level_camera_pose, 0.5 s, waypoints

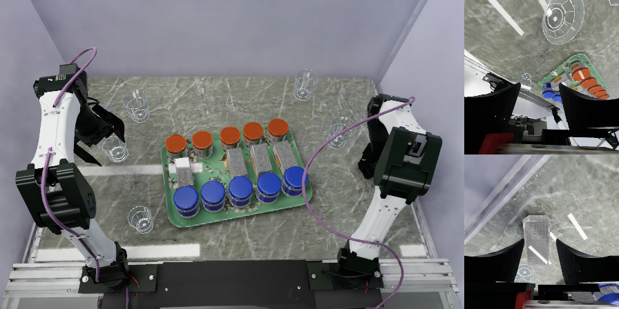R 460 907 498, 39 86 -32, -60 -2 -80, 72. L -324 778 478, -1 100 9, 59 -7 80, 86. Camera 962, 2 86 51, 100 -2 0
R615727375539586468440498420072 L419695370499600509559493580086

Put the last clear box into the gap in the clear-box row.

R615727376539587469440499420000 L419695369499600509560494580086
